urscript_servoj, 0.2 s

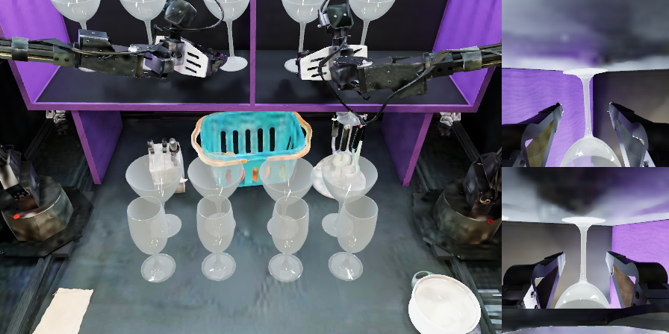R joints -11 -14 31 -82 56 100, 241 -129 302, 90 33 -27, -35 94 -1, 51. L joints 21 -15 32 86 29 -95, 253 91 297, 75 -61 -28, 63 77 1, 51. Camera -635 2 745, 75 0 -66, 1 -100 1
servoj([-0.1973, -0.2504, 0.5387, -1.4234, 0.9839, 1.7427]) # right
rq_move(40) # right
servoj([0.3631, -0.2548, 0.5542, 1.5034, 0.5008, -1.6597]) # left
rq_move(39) # left

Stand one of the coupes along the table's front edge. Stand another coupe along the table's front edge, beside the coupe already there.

servoj([-0.1981, -0.2405, 0.5205, -1.4305, 0.9802, 1.7394]) # right
servoj([0.3710, -0.2416, 0.5366, 1.5229, 0.4954, -1.6691]) # left
